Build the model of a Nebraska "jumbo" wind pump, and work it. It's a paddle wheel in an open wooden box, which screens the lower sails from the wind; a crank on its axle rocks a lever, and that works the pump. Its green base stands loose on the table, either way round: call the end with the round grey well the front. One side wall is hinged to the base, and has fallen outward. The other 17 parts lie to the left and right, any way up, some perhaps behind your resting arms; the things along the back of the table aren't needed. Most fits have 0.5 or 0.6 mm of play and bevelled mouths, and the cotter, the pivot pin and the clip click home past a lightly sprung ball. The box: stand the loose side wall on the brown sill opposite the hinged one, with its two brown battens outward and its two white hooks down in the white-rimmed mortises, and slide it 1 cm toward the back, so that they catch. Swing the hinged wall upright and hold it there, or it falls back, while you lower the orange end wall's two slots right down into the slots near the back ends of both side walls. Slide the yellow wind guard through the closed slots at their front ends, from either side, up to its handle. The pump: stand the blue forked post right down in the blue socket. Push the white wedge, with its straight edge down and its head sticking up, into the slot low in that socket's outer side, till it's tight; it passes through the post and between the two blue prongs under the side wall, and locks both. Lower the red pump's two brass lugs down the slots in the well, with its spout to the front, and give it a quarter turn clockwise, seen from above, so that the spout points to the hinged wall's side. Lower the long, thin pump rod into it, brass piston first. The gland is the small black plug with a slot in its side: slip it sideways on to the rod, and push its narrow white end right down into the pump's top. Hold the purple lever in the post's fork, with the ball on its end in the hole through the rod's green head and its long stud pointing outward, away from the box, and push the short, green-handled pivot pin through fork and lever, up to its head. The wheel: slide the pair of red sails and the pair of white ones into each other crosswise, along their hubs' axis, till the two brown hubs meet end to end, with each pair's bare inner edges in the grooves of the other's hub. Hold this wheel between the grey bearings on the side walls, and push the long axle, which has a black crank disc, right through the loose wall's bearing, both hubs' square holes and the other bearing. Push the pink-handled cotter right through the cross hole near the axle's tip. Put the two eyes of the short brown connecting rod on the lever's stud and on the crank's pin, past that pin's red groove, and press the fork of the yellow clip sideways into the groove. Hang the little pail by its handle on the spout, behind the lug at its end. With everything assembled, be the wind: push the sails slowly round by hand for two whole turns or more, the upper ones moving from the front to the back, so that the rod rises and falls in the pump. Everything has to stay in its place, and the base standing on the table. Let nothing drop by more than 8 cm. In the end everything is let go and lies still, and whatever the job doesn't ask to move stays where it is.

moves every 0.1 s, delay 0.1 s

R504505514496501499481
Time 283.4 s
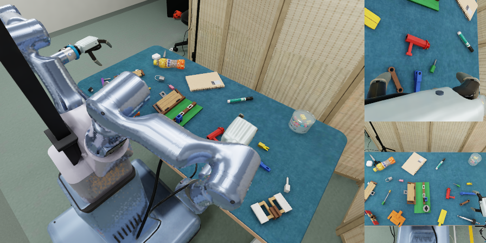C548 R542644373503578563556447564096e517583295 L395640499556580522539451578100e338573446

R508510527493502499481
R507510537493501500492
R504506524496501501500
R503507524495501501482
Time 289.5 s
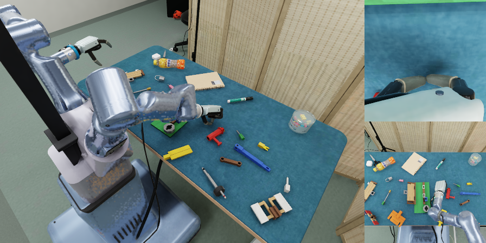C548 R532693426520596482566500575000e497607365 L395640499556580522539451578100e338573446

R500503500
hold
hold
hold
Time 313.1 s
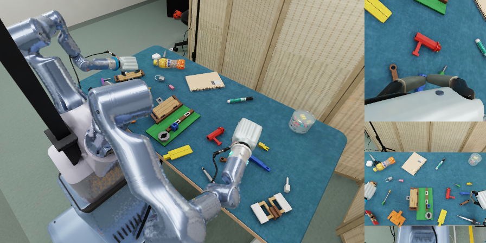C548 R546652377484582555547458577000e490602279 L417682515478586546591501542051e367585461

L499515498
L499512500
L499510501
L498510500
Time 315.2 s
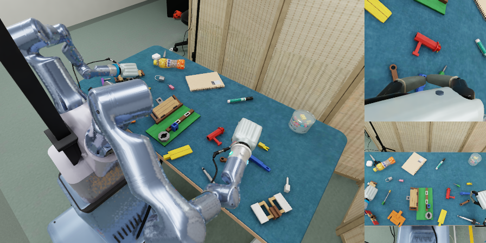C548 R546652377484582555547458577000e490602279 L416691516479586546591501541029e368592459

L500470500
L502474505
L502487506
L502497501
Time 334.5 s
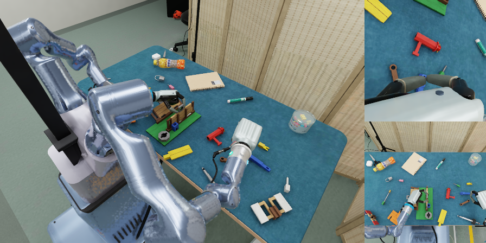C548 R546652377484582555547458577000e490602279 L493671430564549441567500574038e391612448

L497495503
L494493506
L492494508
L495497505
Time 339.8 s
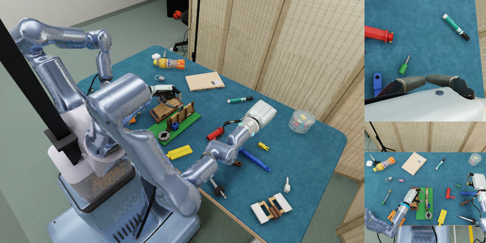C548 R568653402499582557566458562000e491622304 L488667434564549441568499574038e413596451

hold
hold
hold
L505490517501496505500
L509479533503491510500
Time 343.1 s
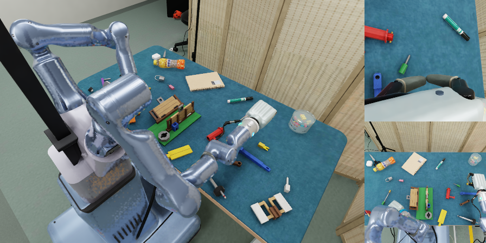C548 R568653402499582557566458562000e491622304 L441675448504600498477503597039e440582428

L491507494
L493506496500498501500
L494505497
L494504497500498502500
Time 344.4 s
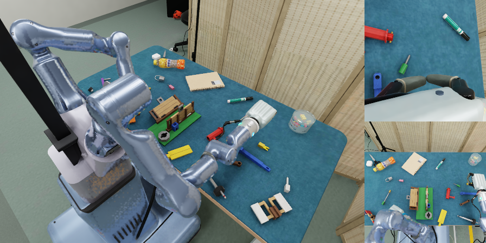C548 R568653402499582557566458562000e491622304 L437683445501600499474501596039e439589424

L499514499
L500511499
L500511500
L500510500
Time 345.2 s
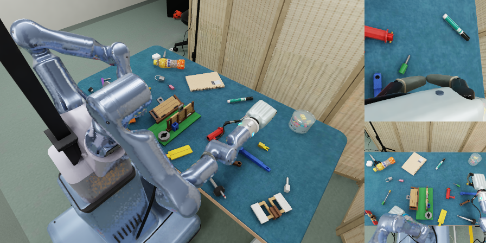C548 R568653402499582557566458562000e491622304 L436691445500600499473501596039e438595421

L501505500
hold
hold
hold
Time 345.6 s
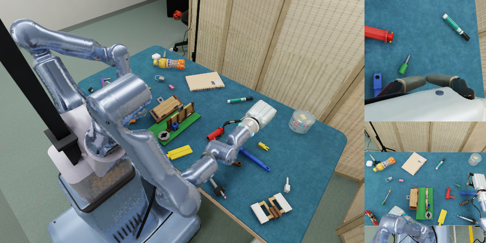C548 R568653402499582557566458562000e491622304 L436692445501600499474501596039e438596420

L501500500500500501460
L501500500500500501460
L501500500500500500484
L500500499500500500484
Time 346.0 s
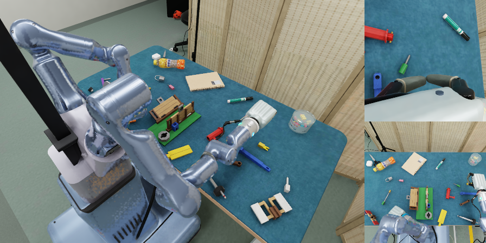C548 R568653402499582557566458562000e491622304 L436692445500600499474501596021e438595420

L500500500500500500484
L500485500
L500470500
L502476503
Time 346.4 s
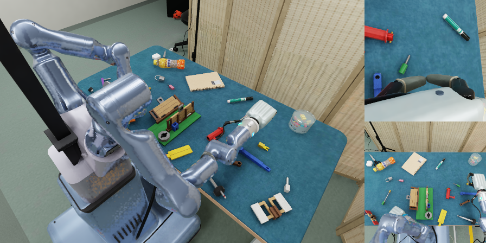C548 R568653402499582557566458562000e491622304 L436687444500600498474502596021e439593421

L502490503
hold
hold
hold
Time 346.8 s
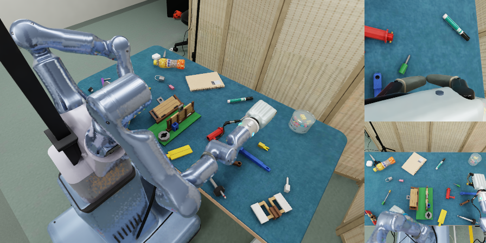C548 R568653402499582557566458562000e491622304 L436685445500600499474501596021e440588424

hold
L503491499494501504490
L506483497488503509490
L510483498486504509490
L510489497486504509490
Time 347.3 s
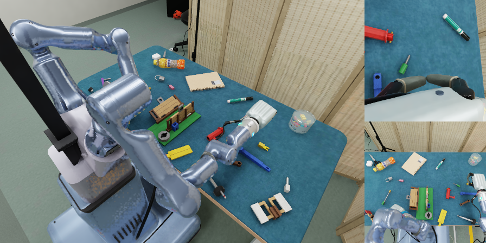C548 R568653402499582557566458562000e491622304 L438679443486597483479514597021e439582428

L509492496485505509490
L510492496485505508490
L511491496485506506490
L512491495484507506490
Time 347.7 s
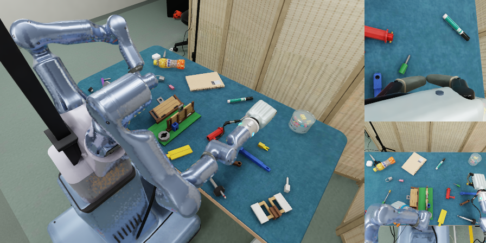C548 R568653402499582557566458562000e491622304 L441676441472590466485530594021e438576433

L511490495484508506490
L512489496485508504490
L512489496486509503490
L512488497486510503490
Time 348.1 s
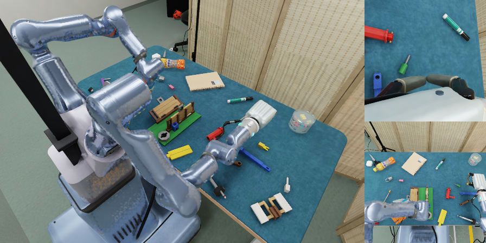C548 R568653402499582557566458562000e491622304 L445672438458578453495550586021e435571438

L512487497486511502490
L512487498487512501490
L512487499487513501490
L511487500487513500490
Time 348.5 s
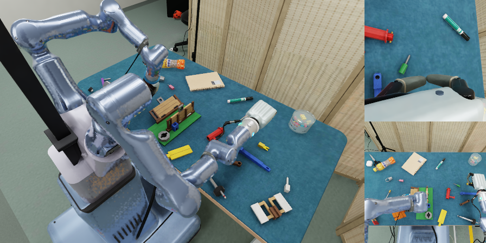C548 R568653402499582557566458562000e491622304 L450666437444564448511568572021e432567442

L511486501489513499490
L511486502490514498490
L511486502490515498490
L510486504491515497490
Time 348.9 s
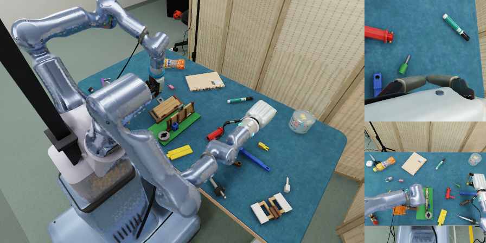C548 R568653402499582557566458562000e491622304 L454660437434558453525577559021e430565444

L510486505492516496490
L509486506492517496490
L508487506494517496490
L508488506495516495490
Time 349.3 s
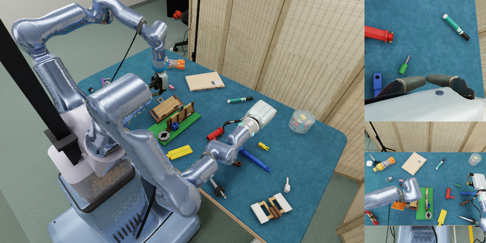C548 R568653402499582557566458562000e491622304 L457655439426557465542581542021e426562448

L508488507496517494490
L507488508497517494490
L506488509498518494490
L507489510499518494490
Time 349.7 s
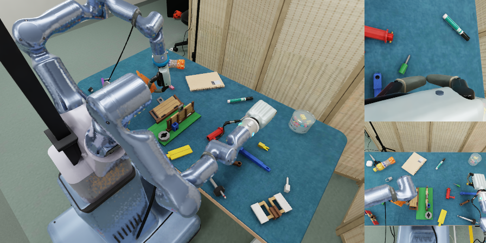C548 R568653402499582557566458562000e491622304 L460650441423561482557579524021e421559451

L507490510500517493490
L506491510501517493490e483499511
L504497509502515494490e486502509
L503502508502511495490
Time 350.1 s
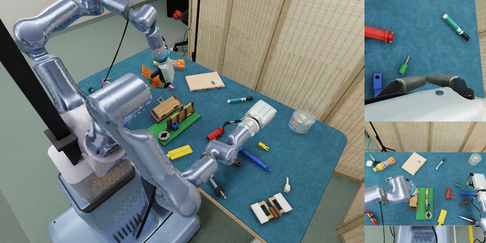C548 R568653402499582557566458562000e491622304 L462646445427568501568573509021e415557455

L502505507502511496490
L502503505502507497490
L501501502
L500500502
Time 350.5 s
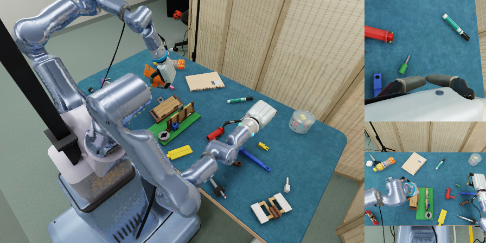C548 R568653402499582557566458562000e491622304 L463647446430571510571570504021e413558456

L500501502
L500501502
L500501502
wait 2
Re506495496
Re513489491
R498497502503500503500e521481488
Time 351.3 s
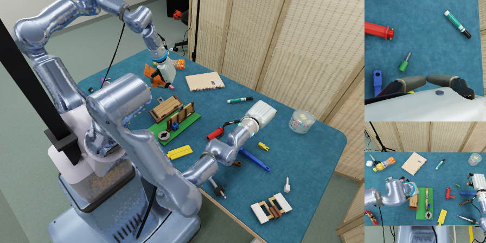C548 R568653401500583555565458563000e493620302 L463647447430571510572570504021e413558456

R499498501502500502500e528474487
Re534468487
R501504497e537464490
R503506494e537462495
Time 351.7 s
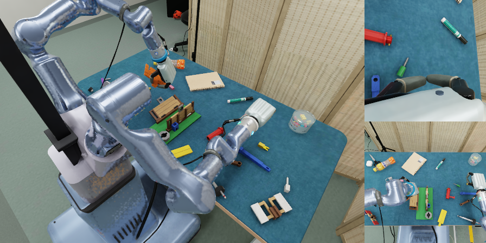C548 R566651403498581558565456563000e501613300 L463647447430571510572570504021e413558456

R505506493497502501500e534464500
R505505493497502500500e528468505
R504504494497501499500e525471510
R504505494497501499500e524471513
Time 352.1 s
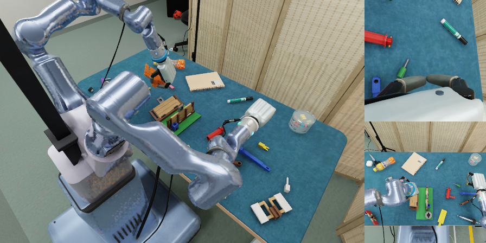C548 R566651403496580559565457562000e513600302 L463647447430571510572570504021e413558456

R506505493497502498500e522472517
R507506492496502498500e520473520
R508502493497502498500e521471525
R509497494498502498500e520470530
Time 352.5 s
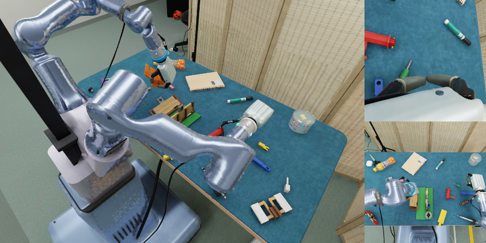C548 R566653403496582558566459563000e519592308 L463648447430571510572570504021e413558456

R508497494498502498500e518471534
R508496495e515473536
R508496495
R508496494
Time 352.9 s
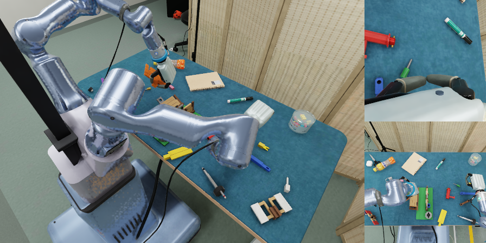C548 R566653403497583556566459563000e523586315 L463648447430571510572570504021e413558456

R506496495
R504498497
R502499499
R501501498
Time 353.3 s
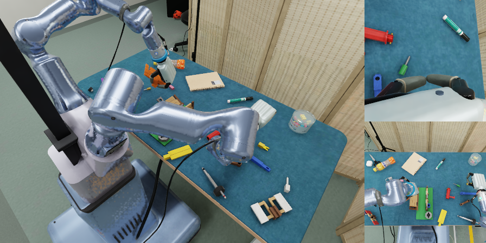C548 R567652402498583556566459563000e524584317 L463648447430571510572570504021e413558456

R501500498
hold
hold
hold
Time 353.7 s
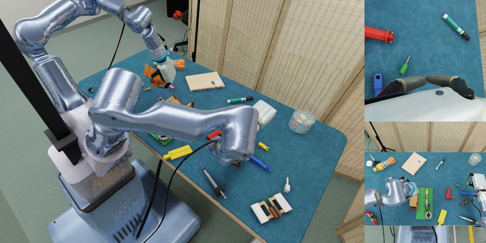C548 R568652402499583556566458562000e524584318 L463648447430571510572570504021e413558456

hold
R485499500499495494514
R470498499497489487506
R461500499496487485500
R463501499495488486500
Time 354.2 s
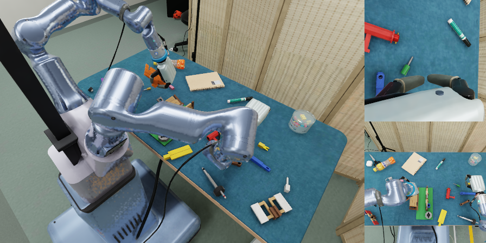C548 R557651401506585553548451573004e524585317 L463648447430571510572570504021e413558456

R463500501496488486506
R464499501496488486506
R464499501496488486500
R464499501496488486500
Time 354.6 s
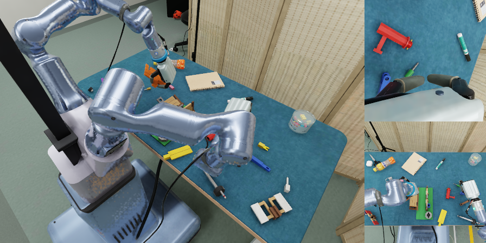C548 R544651402515586549527448581004e524586317 L463648447430571510572570504021e413558456

R464499502496487486507
R465499504496487486507
R466498505496487486507
R465499506496488486505
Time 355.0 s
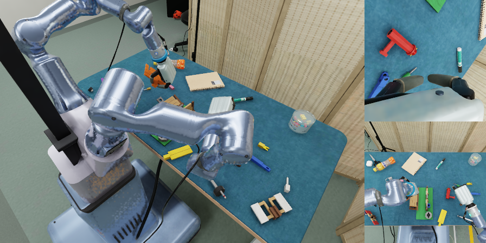C548 R529650403527584547498452588008e524586319 L463648447430571510572570504021e413558456

R466498506496488486507
R467498507496487486506
R468499507495487486507
R468499507495487486505
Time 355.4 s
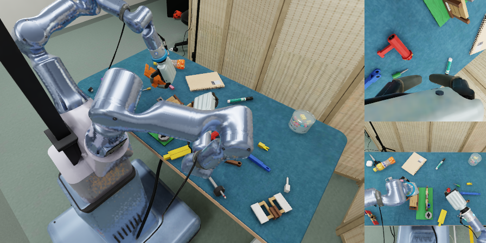C548 R517649406536580547473460588013e525585322 L463648447430571510572570504021e413558456

R468498508495487486506
R469499508495487486506
R470499508495487486507
R471499509495487485506
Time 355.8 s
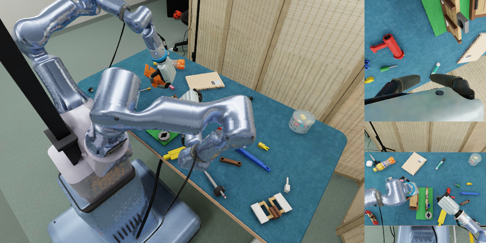C548 R506649408544576549454472584017e525582327 L463648447430571510572570504021e413558456

R471498510496487485507
R471499510495488486506
R472499510495488486507
R473499511495487486506
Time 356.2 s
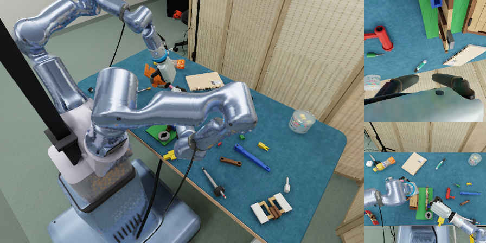C548 R495648412551568553435490576022e526577333 L463648447430571510572570504021e413558456

R474499513495487485507
R474498513495488485505
R474498513495488486505
R475498514495488486500
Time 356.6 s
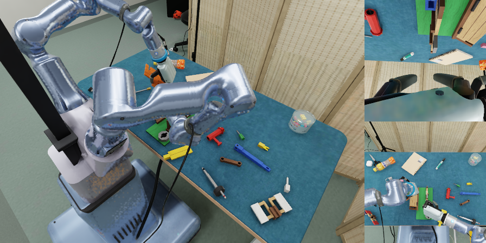C548 R485648417555560558423510563026e524571343 L463648447430571510572570504021e413558456

R476498515495487485500
R475498515495487486500
R476498516495487485500
R477498516495488485500
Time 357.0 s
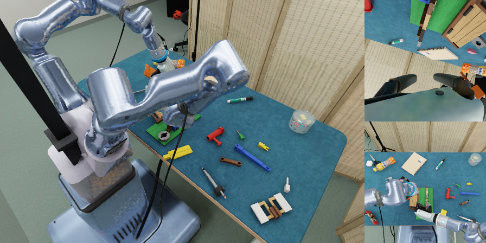C548 R476647423557552564418531548026e520563354 L463648447430571510572570504021e413558456

R477498517495488485500
R477498517495487486500
R478497518496487485500
R481497518496488485500
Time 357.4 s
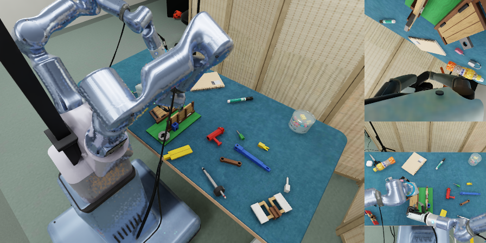C548 R468646430556544570420551531026e510554366 L463648447430571510572570504021e413558456

R487499511497492491500
R490499509498493492500
R491500510498494492500
R490498511498493492500
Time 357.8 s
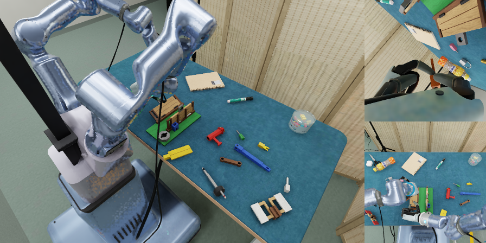C548 R463645435553540574424562521026e502547372 L463648447430571510572570504021e413558456

R492500508498494493500
R495500504499497496500
R496500504499498497500
R496501504498497496500
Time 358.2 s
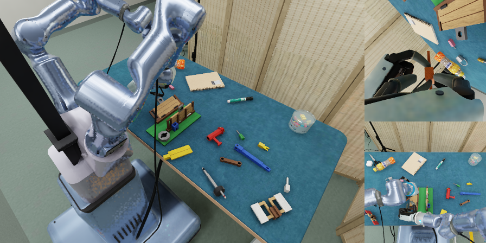C548 R461645438552538577428568515026e496544375 L463648447430571510572570504021e413558456

R495500506499496495500
R494500506499496496500
R495501504499497496500
R497501502499498498500
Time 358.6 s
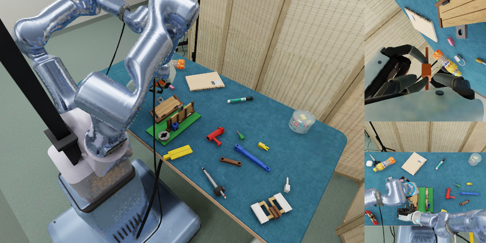C548 R459645440551536578431571512026e493542376 L463648447430571510572570504021e413558456

hold
hold
hold
hold
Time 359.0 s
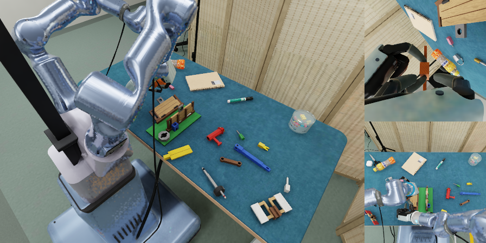C548 R459645440550536578431572511026e493543377 L463648447430571510572570504021e413558456

R503502506504500502500
R504503511508500504500
R504503508507500503500
R503503506503500501500
R504503506
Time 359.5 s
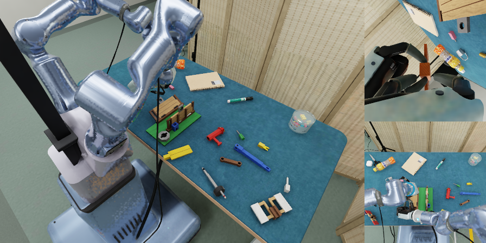C548 R460646443549531581429569517026e496548377 L463648447430571510572570504021e413558456

R504503507
R503504505
R503503505
R503503505
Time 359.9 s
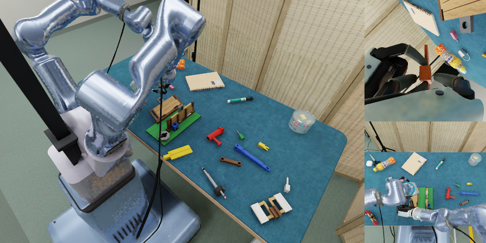C548 R462647446549531581429568517026e498550376 L463648447430571510572570504021e413558456

R502503504
R500502501500500500471
R499501500499500500471
R499500500499500500487
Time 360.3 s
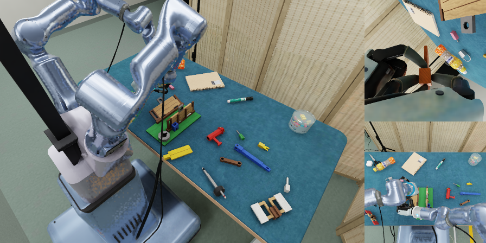C548 R463647447549531581429568517017e499551376 L463648447430571510571570504021e413558456

R499501499500499500487
R500501499500499500487
hold
hold
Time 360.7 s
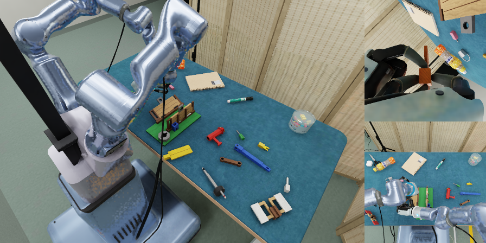C548 R463647447549531581429568516017e499551376 L463648447430571510571570504021e413558456

hold
hold
L500500500500500500519
L500500500500500500519
L500500500500500500515
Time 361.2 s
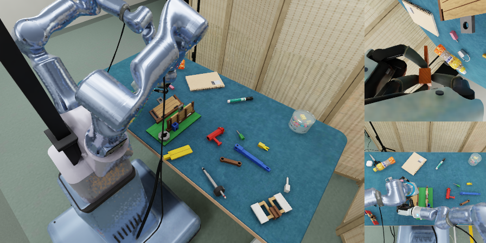C548 R463648447549532581429569516017e499551376 L463648447430571510571570504028e413558456

L500500500500500500505
hold
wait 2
L506494499
L512487498
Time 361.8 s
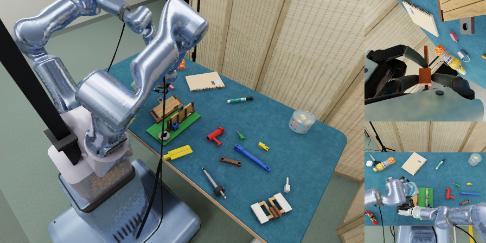C548 R463648447549532581429569516017e499551376 L464646447430571510571570504030e414557455

L516484496
L515484496
L508491497
L503497497
